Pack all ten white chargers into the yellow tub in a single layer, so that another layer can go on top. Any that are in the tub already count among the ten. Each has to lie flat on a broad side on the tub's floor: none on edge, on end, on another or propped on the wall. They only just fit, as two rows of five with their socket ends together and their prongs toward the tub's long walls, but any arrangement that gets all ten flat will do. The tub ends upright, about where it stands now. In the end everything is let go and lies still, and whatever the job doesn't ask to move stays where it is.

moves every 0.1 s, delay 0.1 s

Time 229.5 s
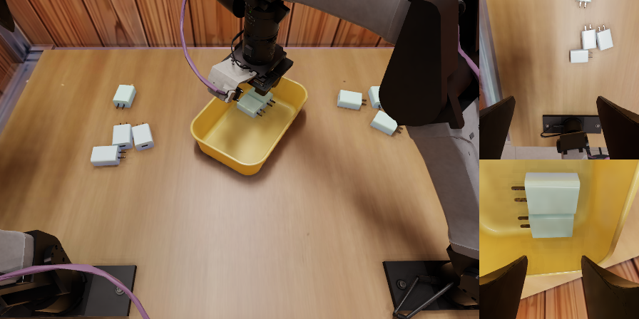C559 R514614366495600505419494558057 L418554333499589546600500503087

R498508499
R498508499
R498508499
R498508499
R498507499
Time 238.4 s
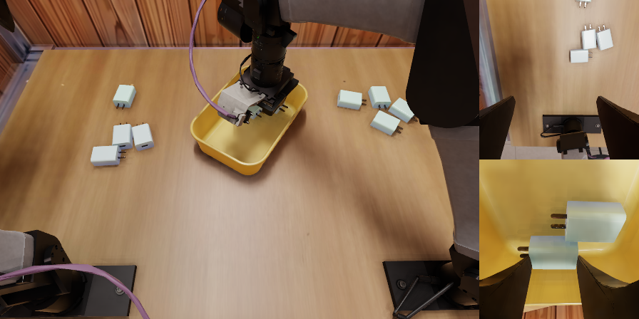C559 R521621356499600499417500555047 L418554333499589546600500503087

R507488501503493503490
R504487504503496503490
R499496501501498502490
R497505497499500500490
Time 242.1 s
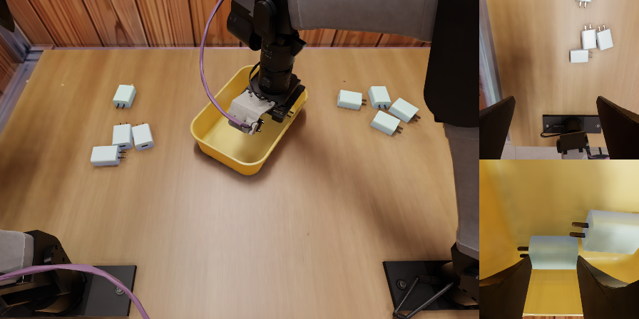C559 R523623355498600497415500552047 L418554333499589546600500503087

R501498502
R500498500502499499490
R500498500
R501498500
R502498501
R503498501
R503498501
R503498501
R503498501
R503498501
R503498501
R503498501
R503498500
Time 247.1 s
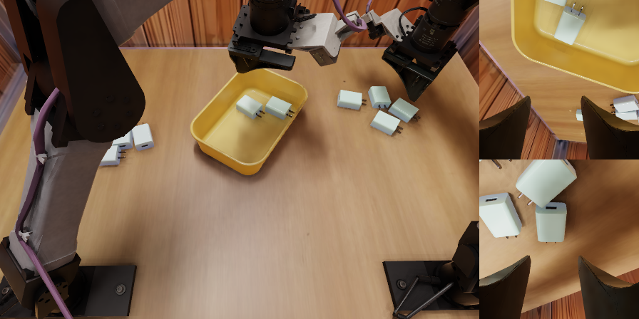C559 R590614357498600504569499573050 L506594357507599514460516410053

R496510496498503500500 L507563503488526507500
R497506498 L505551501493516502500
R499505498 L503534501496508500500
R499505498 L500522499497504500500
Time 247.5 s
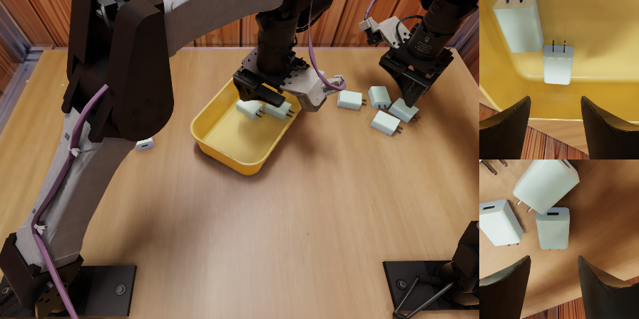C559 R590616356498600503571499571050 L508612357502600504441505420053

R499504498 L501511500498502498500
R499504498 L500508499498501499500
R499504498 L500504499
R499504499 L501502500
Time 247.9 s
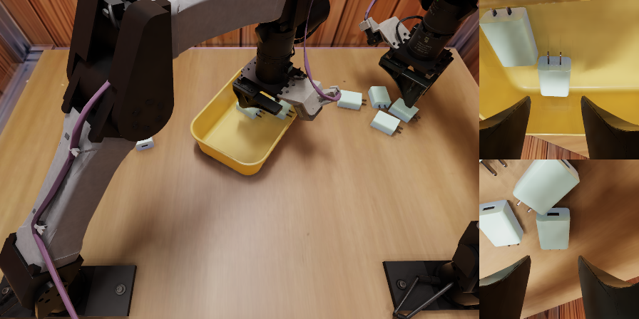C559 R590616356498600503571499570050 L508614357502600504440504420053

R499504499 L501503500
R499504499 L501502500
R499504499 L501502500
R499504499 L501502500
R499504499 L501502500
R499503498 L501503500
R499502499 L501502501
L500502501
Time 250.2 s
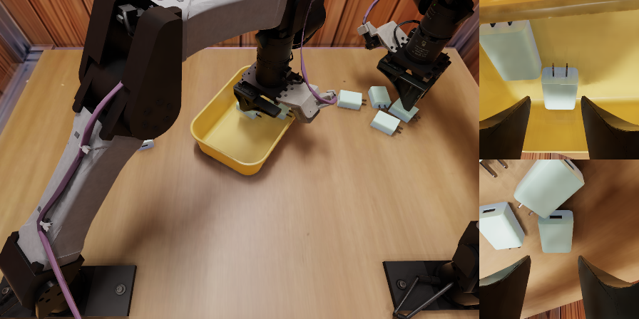C559 R590618355498600501571500570050 L508619359503600501439502421053

L498510498
L498510497
L498510497
L498509498
L499508499
L499508499
L499508499
L499508499
L499508499
L499508499
L499508499
L499508499
L499508499
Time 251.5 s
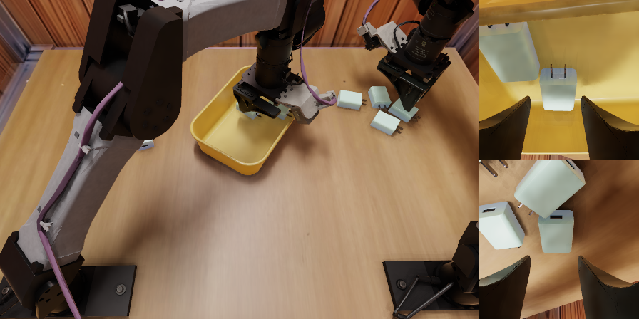C559 R590618355498600501571500571050 L508620359502600501439502421053

L499507499
L499504499
hold
hold
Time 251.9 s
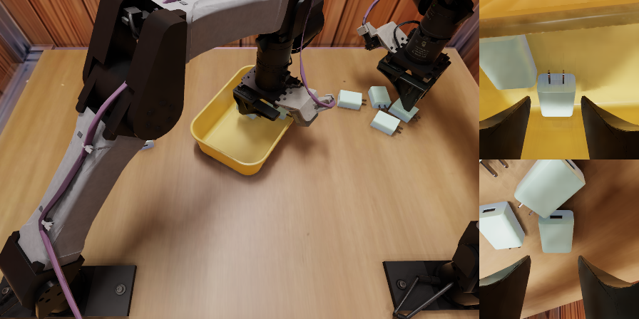C559 R590618355498600501571500571050 L508622358501600499439500421053

hold
L498500498499500501468
L497500497498500501468
L499482498502500499482
L501464501505500496488
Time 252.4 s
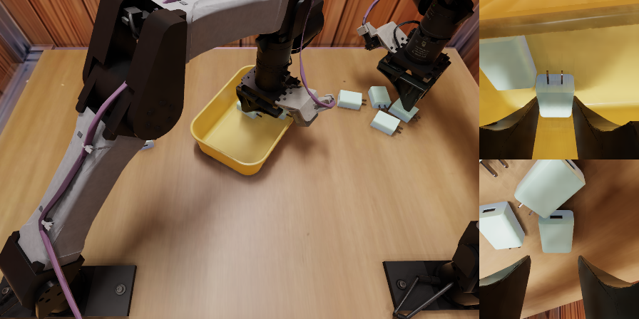C559 R590618355498600501571500571050 L508622358501600499439500421034

L505455499509490493488
L511445499513480490488
L511444498513462486490
L511450499512447484490
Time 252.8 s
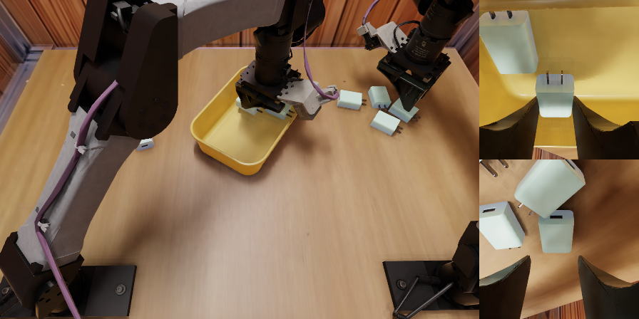C559 R590618355498600501571500571050 L509614358506600505451507413034

L508457503508435481490
L507458510507428477490
L510460509504426476490
L508465506499425476490
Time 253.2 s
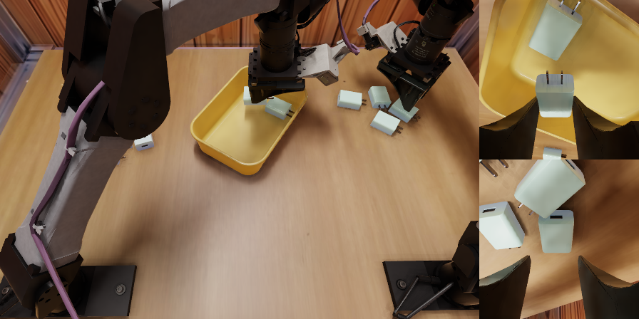C559 R590618355498600501571500571050 L511610358514598515514513402034

L506469505497425477490
L507472505495425478490
L505485502492425482490
L503497502489425486490
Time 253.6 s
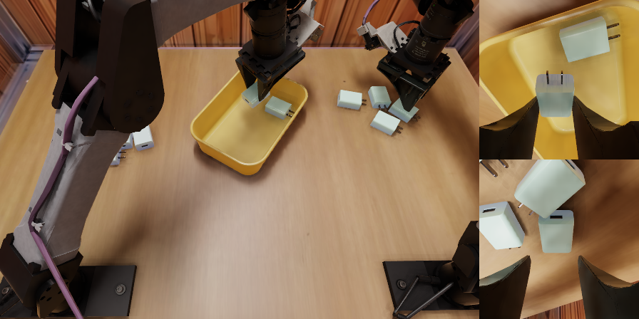C559 R590618355498600501571500571050 L509609359515597519577501437034

L503498504488425487490
L503498506488425488490
L505498510489425489490
L506496513490425489490
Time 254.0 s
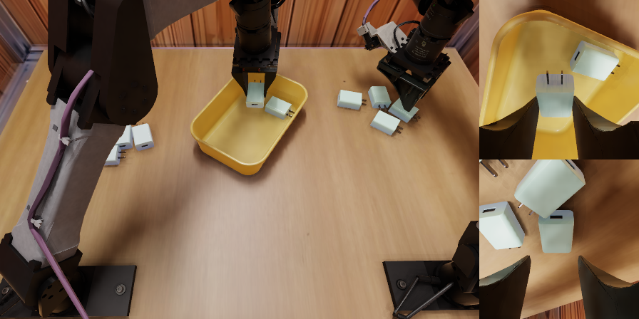C559 R590618355498600501571500571050 L508611359511598516599489505034

L507495518492427489490
L508494521493430490490
L508496521494441491490
L509498521497451492490
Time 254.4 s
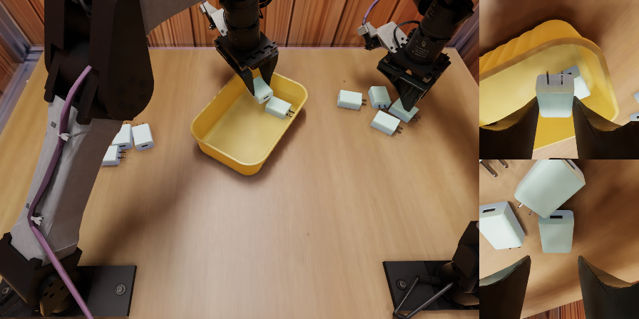C559 R590618355498600501571500571050 L510611363508599514573484566034

L504502512498469496490
L499505503498483499490
L498505500499492501490
L497502500499495501490
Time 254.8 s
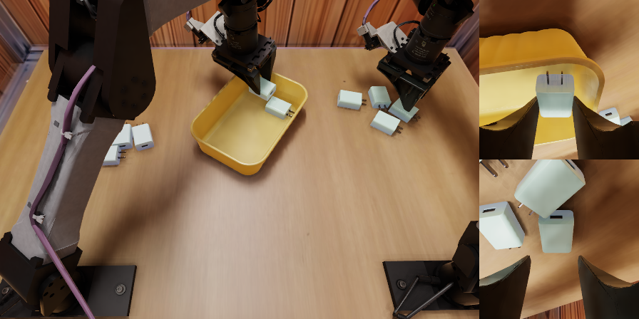C559 R590618355498600501571500571050 L510614364507599512556487582034

L499497502501497500490
L499497502
L499497502
L499496502
L499496503
L499496503
L499496503
L499496503
L499496503
L499496503
L499496502
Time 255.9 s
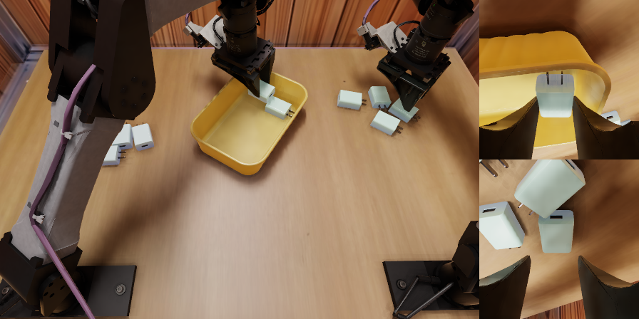C559 R590618355498600501571501571050 L510614364507599511555487583034

L496500506502496501490
L492503510503494503490
R500501499 L492503510503494503490
R500502499499500500500 L493503508502496503490
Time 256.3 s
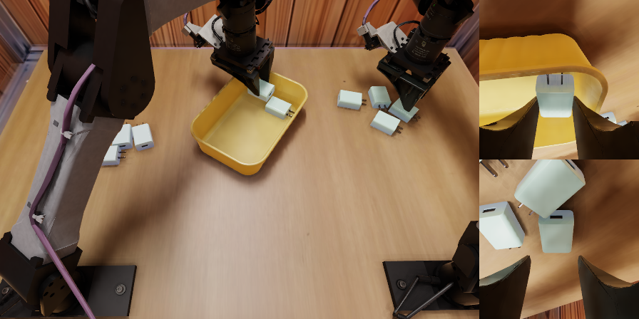C559 R590618355498600501571501571050 L510614366506599512552486585034

L495508505501498503490
L497513504501499504490
L498516503500499504490
L497517503500499504490
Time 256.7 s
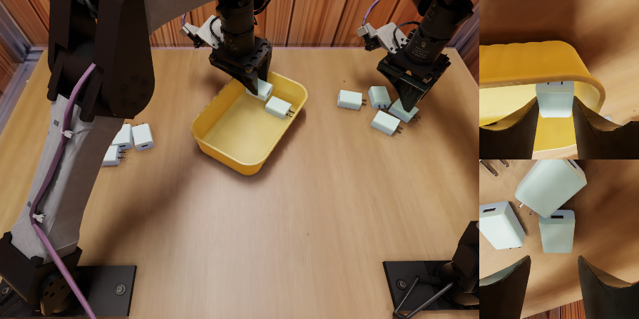C559 R590618355498600501571501571050 L509616366505599512551487585034

L498514503500499504490
L497510503501499503490
L499506501501501502490
L500503500500502501490
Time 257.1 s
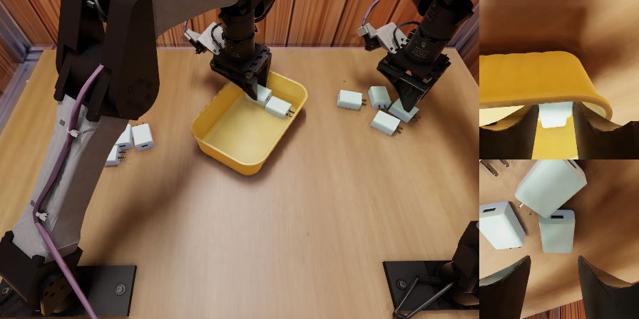C559 R590618355498600501571501571050 L509619366505599511551488585034

L500503499
L500503499
L500502499
hold
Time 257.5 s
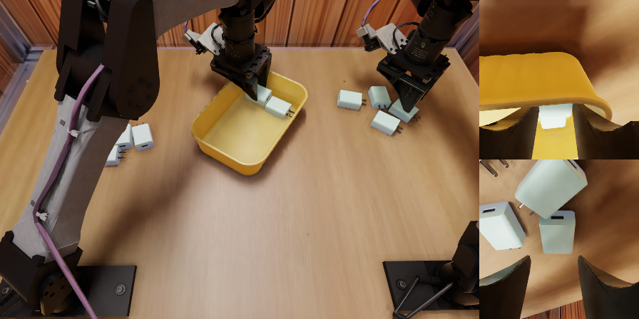C559 R590618355498600500571501571050 L509619366505599511551489585034

hold
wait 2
L505496502503502501514
L510490504506503500505
L507486503505502501500
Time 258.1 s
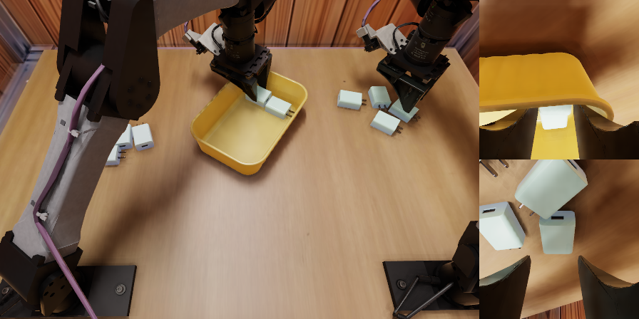C559 R590618355498600500571501571050 L509619366505599511552488585043

L504483500503501502495
L499456501506505498500
L494433503510508495500
L481419496513526497523
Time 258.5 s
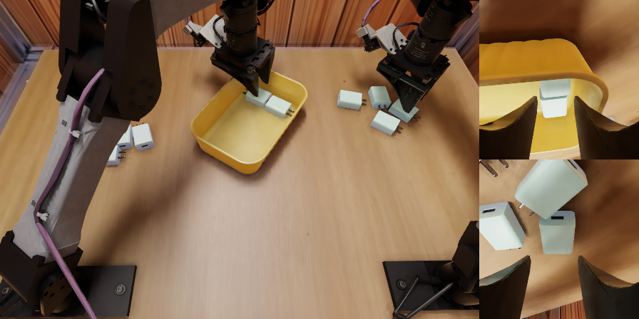C559 R590618355498600500571501571050 L509614365504599511556489582039

L471405490516541499523
L454416481515555503514
L442437472512563508500
L434462464503569513500
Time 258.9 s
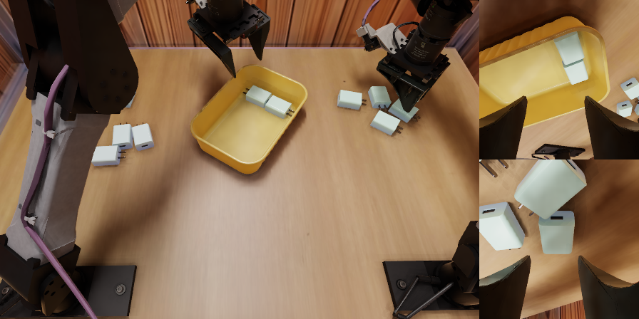C559 R590618355498600500571501571050 L497592361508598518586484549061

L432479462497571516500
L434491469499573513500
L435494473503573509500
L434497473505574506500
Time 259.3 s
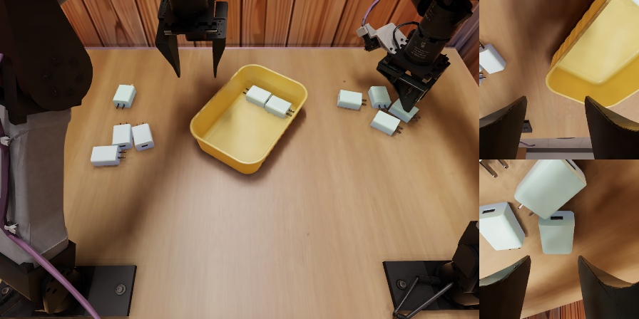C559 R590618355498600500571501571050 L475592349501600505599499483061

L434501474506574504500
L441518477504571505500
L450533482503567505500
L468537489502552504500
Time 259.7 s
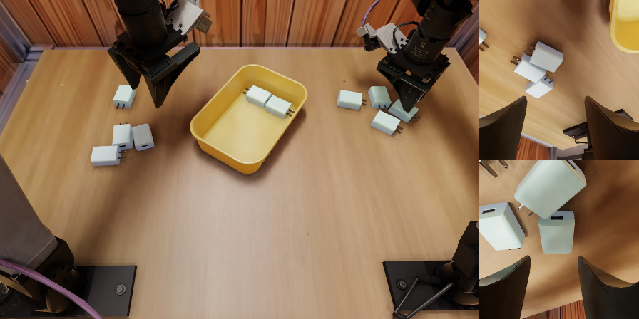C559 R590618355498600500571501571050 L456599341503600506566502425061

L480532494501537503500
L490525499500523501500
L494521498498515501500
L496512499499508501500
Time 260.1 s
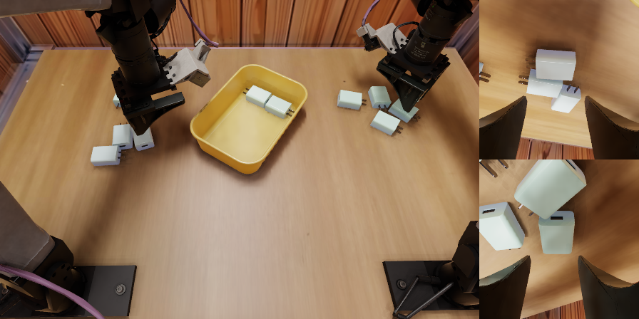C559 R590618355498600500571501571050 L451611339502600502539501408061

L498507499499504501500
L498503499
L499502500
hold
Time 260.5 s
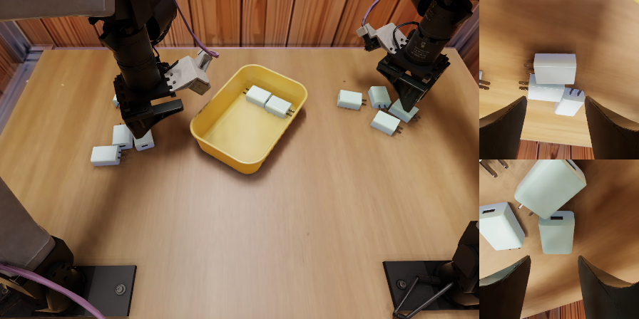C559 R590618355498600500571501571050 L451612339502600500536500407061

hold
hold
hold
hold
hold
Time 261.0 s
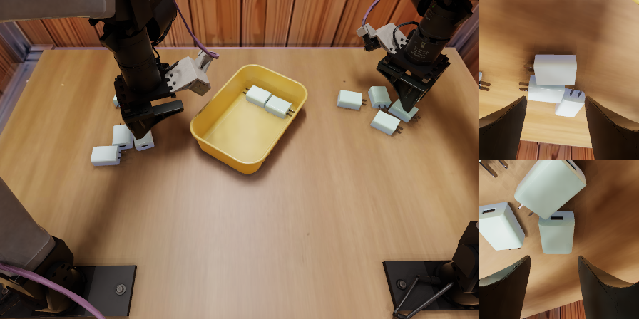C559 R590618355498600500571501571050 L451613339502600500536500407061

hold
hold
hold
L500506501
L500513502500501499500
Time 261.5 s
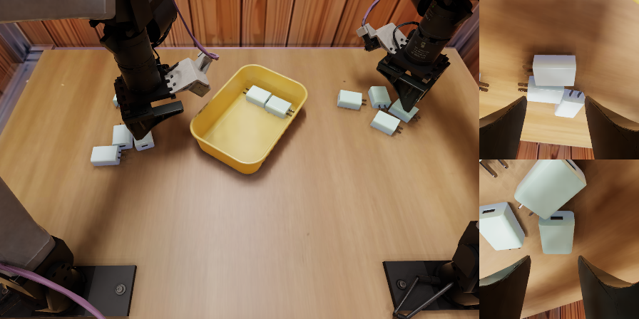C559 R590618355498600500571501571050 L451614339502600501536500407061

R500501499 L500518500
R500502499 L499522499
R500502498 L499519498
R500502498 L499514498
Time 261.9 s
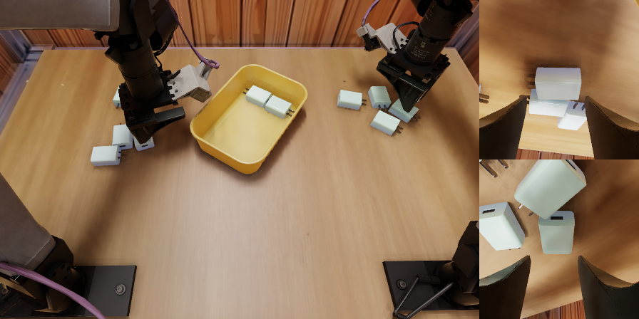C559 R590618355498600500571501571050 L451619340502600502535501406061

R500502498 L499508499
R500502498 L499505499
R500502498 L499503499
R500502498 L500503499
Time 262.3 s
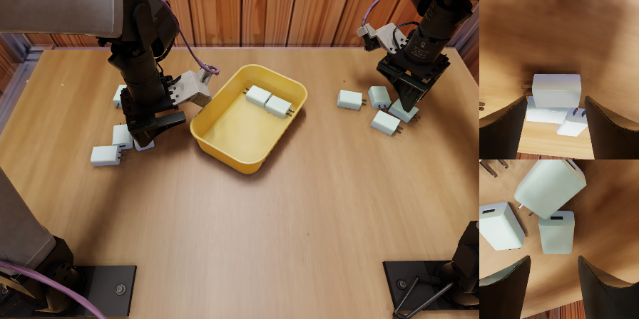C559 R590618355498600501571501571050 L451621340502600501535501406061

R500502498 L500503499
R500502497 L500503499
R500501497 L500503499
R500501497 L500502500
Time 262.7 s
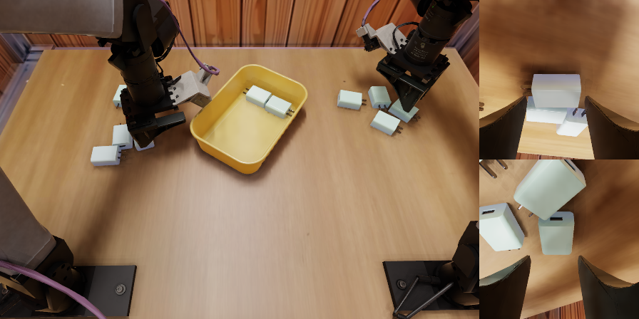C559 R590619355498600501571501571050 L451621340502600501535501406061

R500500498 L500502499
R500501498 L500502500
R500500498
R500500498
R500500498
R500500498
R500500498
R500501498
hold
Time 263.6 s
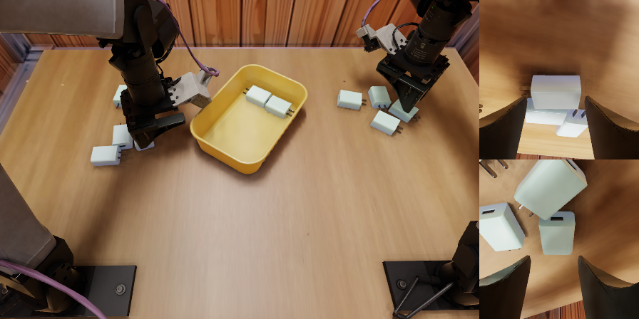C559 R590619355498600500571501571050 L451621339502600500535500406061

hold
hold
hold
L501499500500500500471
L501499500500500500471
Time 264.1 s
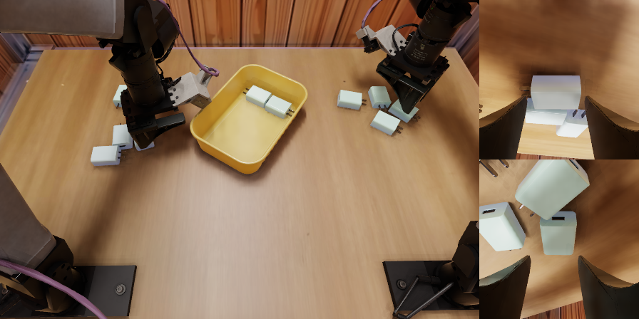C559 R590619354498600500571501571050 L451622339502600500535500406049

L501499500500500500484
L501499500500500500487
L501499500500500500487
L501499501500500500487
L507471504504499498490
R500500500499501500500 L513443507508498497490
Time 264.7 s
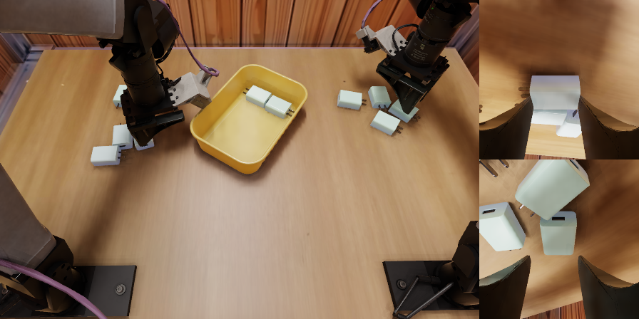C559 R590619354498600500571501571050 L451621339501600499535499406047

L524423507510490495490
L534411505512481493490
L553434499508473494490
L568461493503467495490
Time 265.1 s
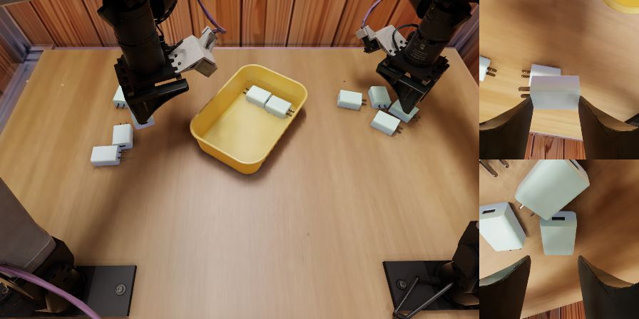C559 R590619354498600500571501571050 L459597340503600505546503411047

L579485488499463495490
L583499486497460495490
L568523487499461497490
L553541490501463498490
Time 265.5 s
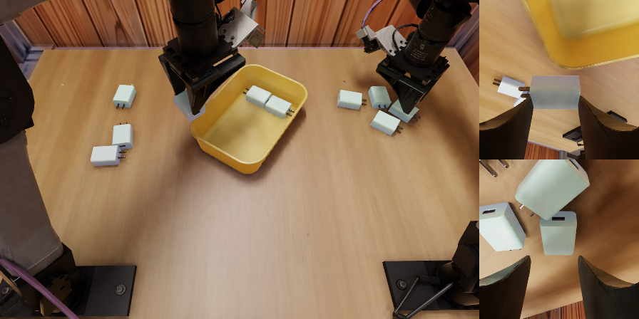C559 R590619354498600500571501570050 L484597337505600505570501429047

L529547494500473500490
L510548492497482503490
L499534495497490502490
L495521497498495500490
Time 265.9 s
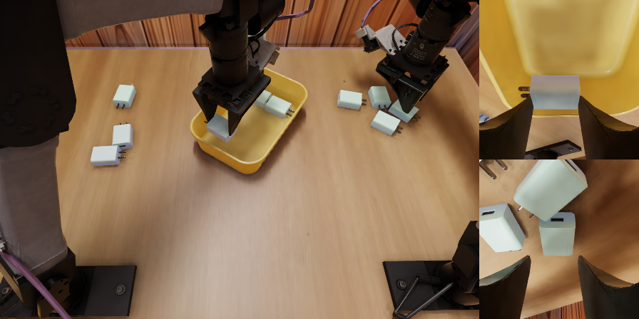C559 R589619355498600500571501570050 L492611336505600506584499445047

L496509498
L497504499
L498501499
hold
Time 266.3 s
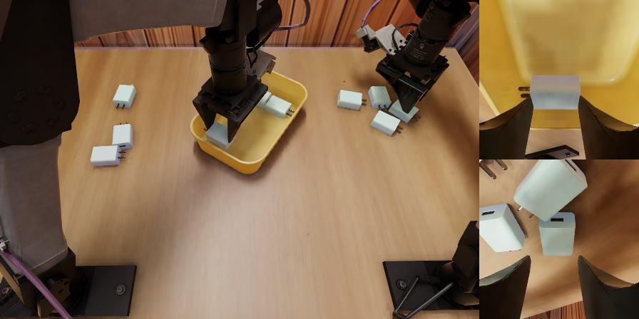C559 R589619355498600500571501570050 L491614335504600505584499446047

hold
hold
hold
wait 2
L500498501
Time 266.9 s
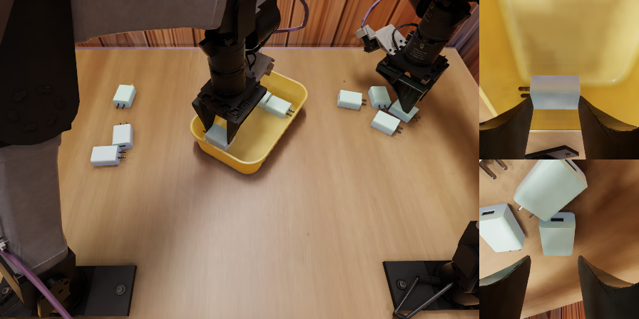C559 R589619355498600500571501570050 L491615335504600504584499446047

L501497501
L501497501
L501497501
R497505504501498502500 L498503501501500502490
R494511507503496503500 L495508502500500504490
R494515506502496503500 L495513502499501505490
R495518502501496503500 L495517502498501505490
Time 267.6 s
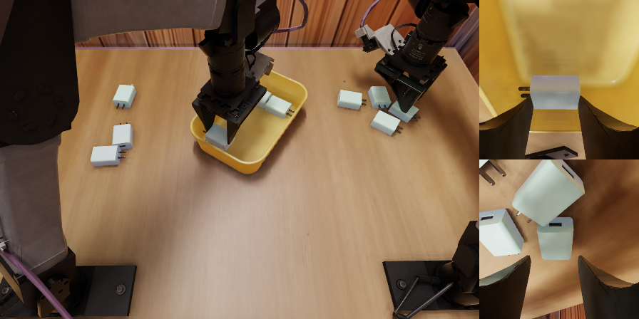C559 R589620357497600503571500571050 L491615335504600504585499447047

R496517496498497502500 L495519502498501505490
R497516493497497501500 L496517502498501505490
R499511494498499500500 L497513500498500504490
R501508494499501498500 L499510499498501502490
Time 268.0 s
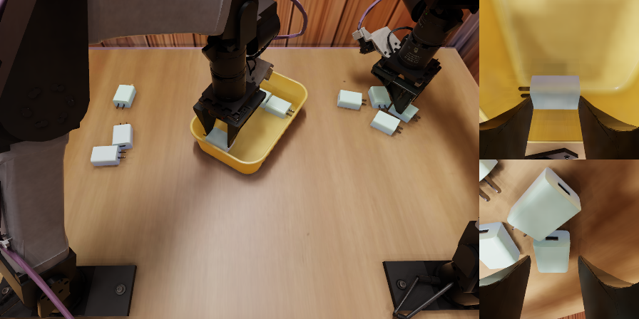C559 R588623358496600503570501571050 L491618335502600502585499447047

R501507494 L499507500
R501507494 L499506500
R501506494 L498507500
R501506494 L498507500
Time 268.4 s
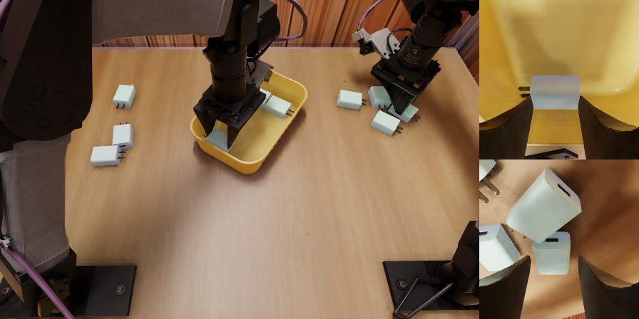C559 R588624358496600503571501571050 L491618335502600502585499447047

R501506494 L498506500
R501506494 L498506500
R501505495 L498507500
R501505495 L498506500
R501503496 L498506500
R500503496 L498506500
R500503496 L498506500
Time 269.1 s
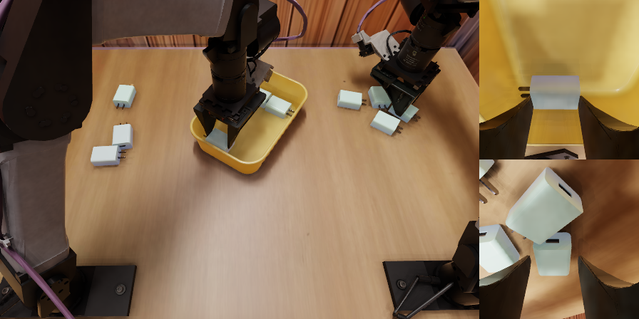C559 R589625357497600502571501571050 L491618335502600502585499447047

R500502497 L498506500
L498506500
L499504500
L499502500
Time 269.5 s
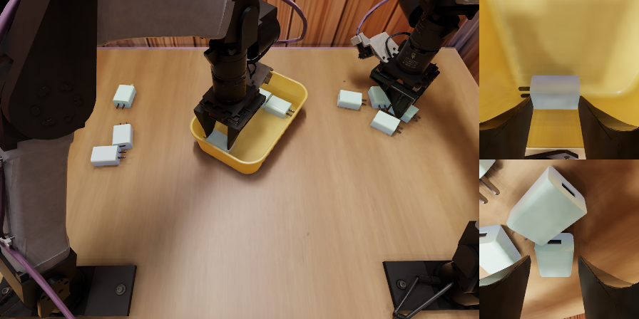C559 R589625356497600502571501571050 L491620335501600501585500447047

hold
hold
hold
hold
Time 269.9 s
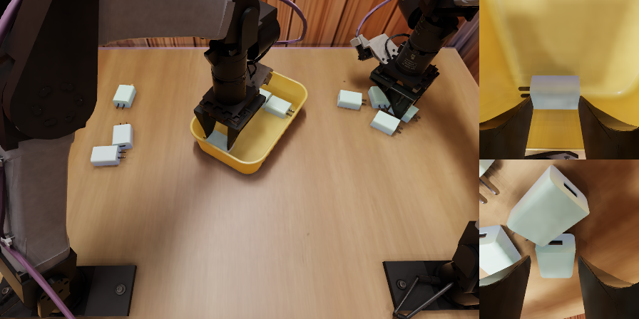C559 R589626356498600501571501571050 L491620335501600501585500447047

R500498501
R500498501
R500498501
R500498501500500501471 L500501500500500501514
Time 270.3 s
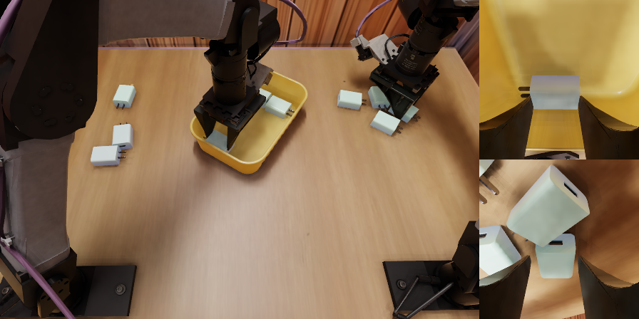C559 R589626356498600501571501571050 L490620335501600501584500446047

R500498501500500501471
R500498501500500501485
R500498501500500501488 L500499500500500500489
R500498501500500501488 L500499500500500500489
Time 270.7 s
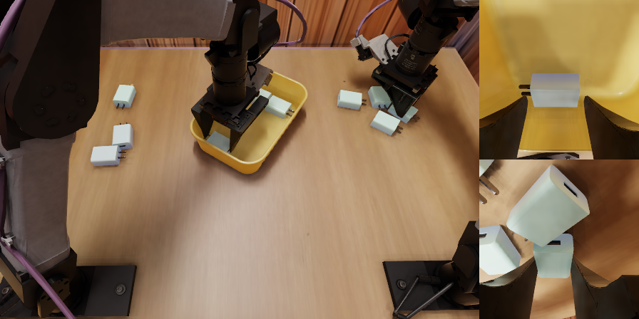C559 R589626356498600501571501571034 L490620335501600501584500446056

R500498502501500501488 L500499501500500500493
R500498502
R500498502
hold
R495472505504499502490 L503489503501498499500
R490445509508499503490 L506480505502497498500
